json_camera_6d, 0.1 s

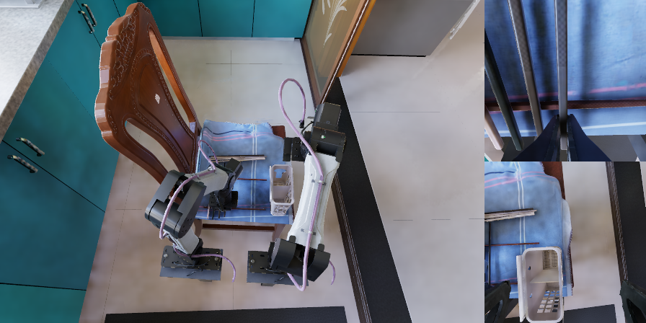R 190 -27 776, 4 4 100, 100 7 -4, 90. L -67 184 988, 1 58 81, 100 5 -4, 5. Camera 970, 0 -50 -87
{"right": {"position": [0.190, -0.027, 0.776], "rotation": [0.074, -0.997, 0.039, 0.997, 0.072, -0.040], "gripper": 0.090}, "left": {"position": [-0.067, 0.184, 0.988], "rotation": [0.064, -0.811, 0.582, 0.998, 0.048, -0.042], "gripper": 0.005}}

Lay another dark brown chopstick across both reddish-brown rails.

{"right": {"position": [0.190, -0.027, 0.776], "rotation": [0.074, -0.997, 0.038, 0.997, 0.072, -0.040], "gripper": 0.090}, "left": {"position": [-0.070, 0.187, 0.989], "rotation": [0.054, -0.821, 0.569, 0.999, 0.048, -0.025], "gripper": 0.000}}
